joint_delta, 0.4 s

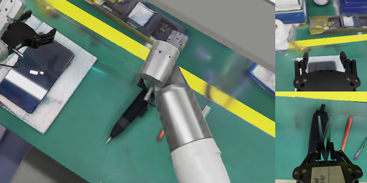R joints 62 21 -77 -68 146 46 -79, 463 -98 83, 0 -1 -100, 4 -100 1, 17. L joints 7 21 4 -124 -29 61 9, 459 217 204, 79 -13 -60, -16 -99 1, 70. Camera 224 -173 1207, 19 10 -98, 46 -89 0

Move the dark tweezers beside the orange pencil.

R500623476485477522593494
